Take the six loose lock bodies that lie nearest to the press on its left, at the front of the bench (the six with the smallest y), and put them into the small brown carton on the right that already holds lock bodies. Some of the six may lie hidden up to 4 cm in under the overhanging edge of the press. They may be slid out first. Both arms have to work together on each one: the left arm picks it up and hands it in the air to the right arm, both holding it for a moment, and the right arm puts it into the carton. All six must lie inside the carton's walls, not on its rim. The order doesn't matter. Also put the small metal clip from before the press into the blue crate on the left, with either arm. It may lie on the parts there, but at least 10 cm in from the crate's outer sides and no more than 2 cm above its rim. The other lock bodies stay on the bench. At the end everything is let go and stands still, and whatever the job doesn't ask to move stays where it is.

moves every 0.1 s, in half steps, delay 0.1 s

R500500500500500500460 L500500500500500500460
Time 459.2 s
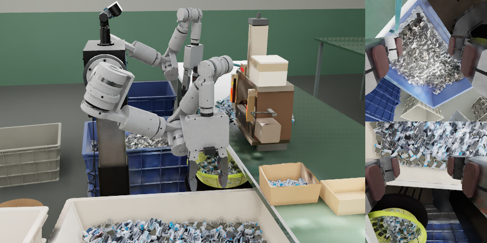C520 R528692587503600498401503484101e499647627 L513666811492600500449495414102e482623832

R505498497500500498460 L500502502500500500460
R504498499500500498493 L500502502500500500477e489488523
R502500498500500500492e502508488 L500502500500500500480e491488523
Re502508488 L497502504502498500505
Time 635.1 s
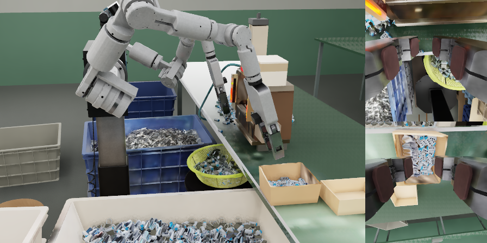C520 R587653578533593513485491599051e474529541 L558665731528596503507501400039e497618776

hold
hold
L500500500500500500508
hold
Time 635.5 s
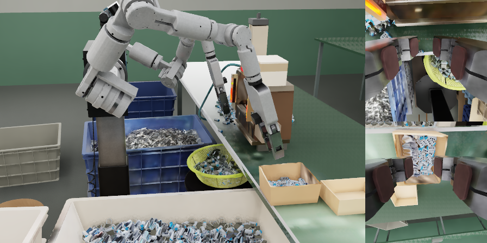C520 R587653578533593513485491599051e474529541 L558665731528596503507501400040e497618776

hold
hold
L500500500500500500506
hold
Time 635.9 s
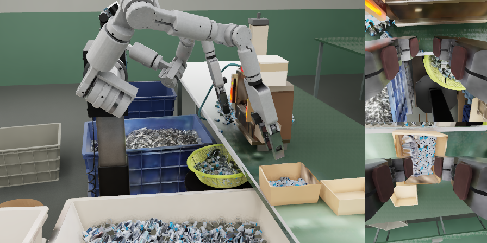C520 R587653578533593513485491599052e474529541 L558665731528596503507501400040e497618776

hold
L500500500500500500506
hold
hold
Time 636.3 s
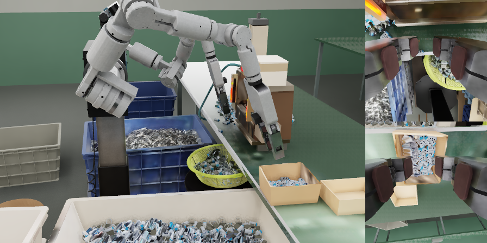C520 R587653578533593513485491599052e474529541 L558665731528596503507501400039e497618776

hold
L500500500500500500508
hold
hold
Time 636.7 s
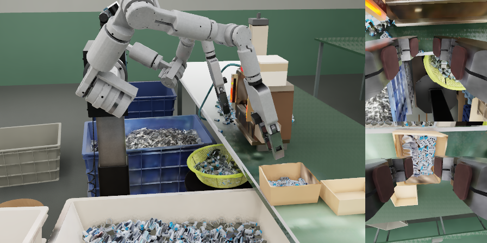C520 R587653578533593513485491599051e474529541 L558665730528596503507501400038e497618776

hold
L500500500500500500508
hold
hold
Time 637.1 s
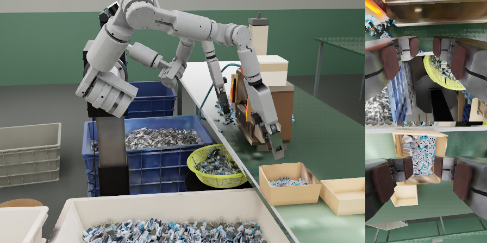C520 R587653578533593513485491599052e474529541 L558665730528596503507501400038e497618776

hold
L500500500500500500508
hold
hold
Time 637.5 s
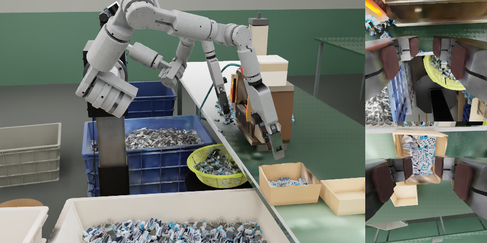C520 R587653578533593513485491599052e474529541 L558665730528596503507501400037e497618776

hold
L500500500500500500507
hold
hold
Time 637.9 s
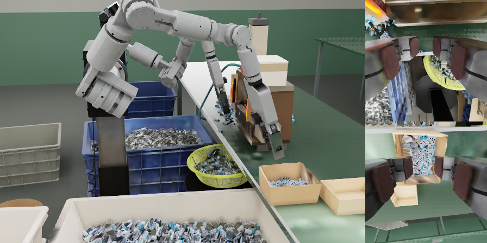C520 R587653578533593513485491599051e474529541 L558665730528596503507501400037e497618776

hold
L500500500500500500507
L501504504500498498500e500506500
L508514517505492497500e496516497
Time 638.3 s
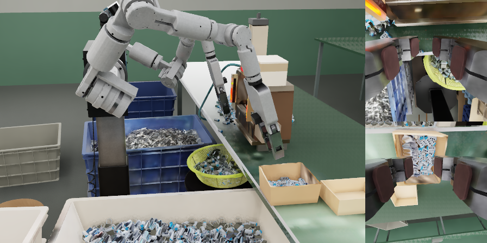C520 R587653578533593513485491599051e474529541 L558665731528596503508501400035e496619776

L511528534509484495506e493528495
L513538548511478492500e489542492
L512544558514472488500e483554489
L507550564514468486500e478562487
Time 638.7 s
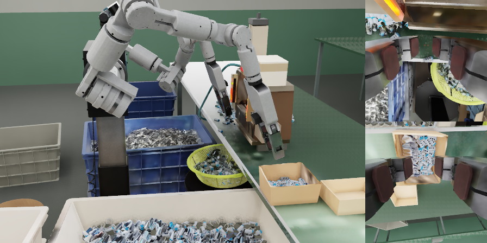C520 R587653578533593513485491599053e474529541 L561672740532593515522507403035e495626775

L501546563514468484506e474566486
L493542562515466482500e470568484
L488534557513466478500e466568483
L483526550512470475500e462566484
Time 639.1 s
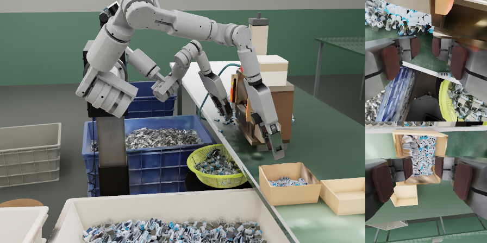C520 R587653578533593513485491599052e474529541 L561680755539585534548512413034e489639772

L474520543509472477508e460564482
L469516534507474479500e462556482
L472508526505478479500e466546485
L473508518505482482500e469540487
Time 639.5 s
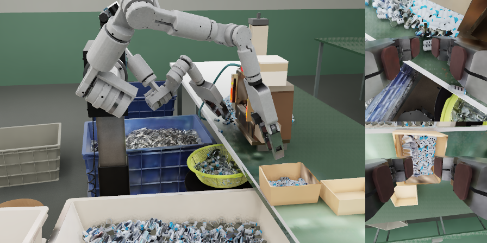C520 R587653578533593513485491599051e474529541 L556683764545575548567507426033e482651768

L478506511502488488507e477526491
L485502506501494494500e485516494
L493502503e494506497
hold
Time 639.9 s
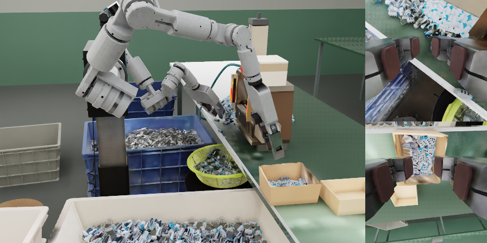C520 R587653578533593513485491599052e474529541 L553683766547571553573503432033e477657767

L500500500500500500508
hold
hold
hold
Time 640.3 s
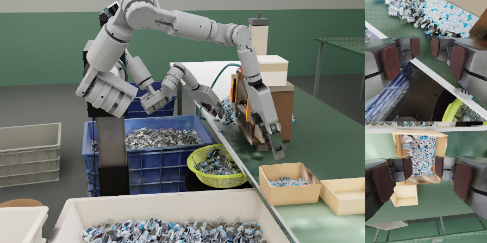C520 R587653578533593513485491599052e474529541 L553683766547571553573503432032e477657766

L500500500500500500507
hold
hold
hold
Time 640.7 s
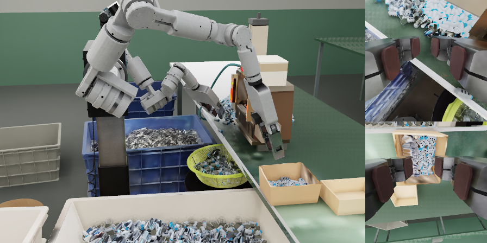C520 R587653578533593513485491599051e474529541 L553683766547571553573503432032e477657766

L500500500500500500509
hold
hold
hold
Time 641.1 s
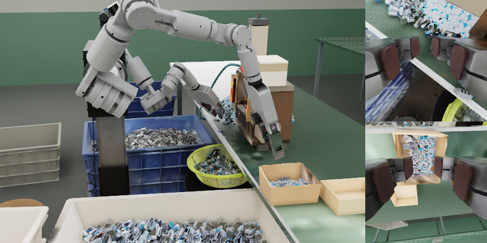C520 R587653578533593513485491599051e474529541 L553683766547571553573503432033e477657766

L500500500500500500507
hold
hold
hold
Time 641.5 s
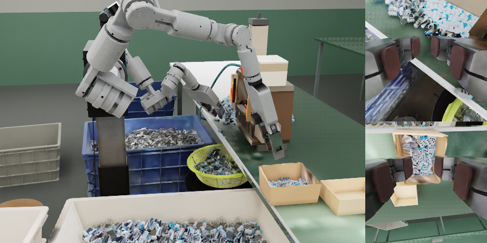C520 R587653578533593513485491599052e474529541 L553683766547571553573503432033e477657766

L500500500500500500506
hold
hold
L500500500500500500507
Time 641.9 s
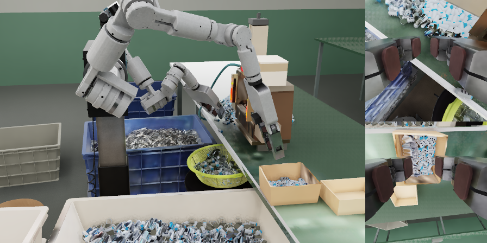C520 R587653578533593513485491599052e474529541 L553683766547571553573503432034e477657766

hold
hold
hold
L500500500500500500507
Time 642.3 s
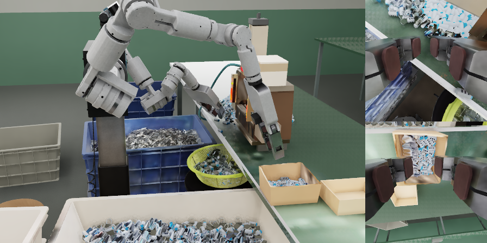C520 R587653578533593513485491599051e474529541 L553683766547571553573503432035e477657766

hold
hold
hold
L500500500500500500508
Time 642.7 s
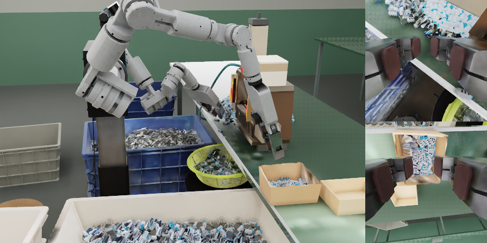C520 R587653578533593513485491599052e474529541 L553683766547571553573503432035e477657766

hold
hold
L500500500500500500505
L500500500500500500506
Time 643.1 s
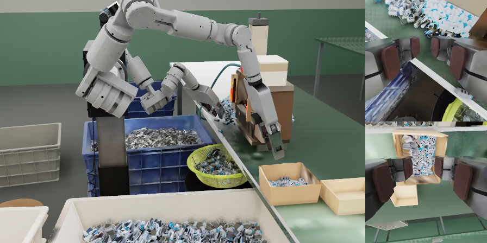C520 R587653578533593513485491599053e474529541 L553683766547571553573503432037e477657766

hold
hold
L500500500500500500507
hold
